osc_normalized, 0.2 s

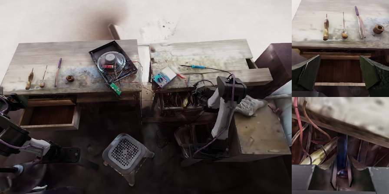R 388 -399 -100, 75 31 -59, 37 -93 -1, 21. L 290 634 143, 97 2 -25, 2 -100 2, 87. Camera -152 -49 933, 47 -2 -88, -3 -100 0

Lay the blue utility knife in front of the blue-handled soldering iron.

[-0.006, 0.000, 0.083, 0.006, 0.035, -0.002, 1.00, 0.000, 0.000, 0.000, 0.000, 0.000, 0.000, -0.99]
